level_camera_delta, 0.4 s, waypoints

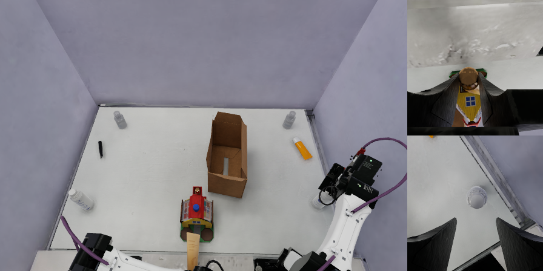R 444 795 304, 34 82 45, 80 0 -60, 60. L -44 870 49, -10 100 0, -99 -10 5, 28. Camera 980, -1 83 56, 100 1 0

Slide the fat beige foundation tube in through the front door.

R500500500500500500499 L503529507500503503472
